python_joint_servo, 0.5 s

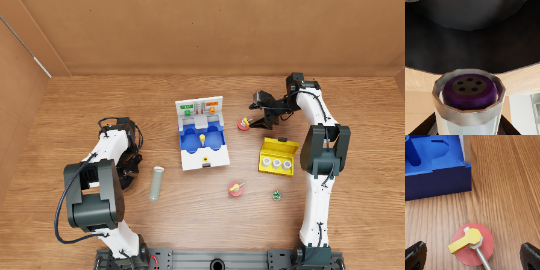R joints -1 145 125 -68 -53 -88, 498 -133 89, 4 79 -61, 100 -5 0, 78. L joints 8 104 64 -60 -43 78, 259 401 96, -22 65 -73, -96 -29 3, 39. Camera -18 47 923, 46 1 -89, 1 -100 -1
right.servo_j([-0.017, 2.530, 2.177, -1.182, -0.918, -1.539])
right.gripper.move(0.078)
left.servo_j([0.133, 1.814, 1.121, -1.045, -0.747, 1.364])
left.gripper.move(0.039)

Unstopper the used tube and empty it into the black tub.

left.servo_j([0.076, 1.846, 1.150, -1.131, -0.904, 1.236])
left.gripper.move(0.029)
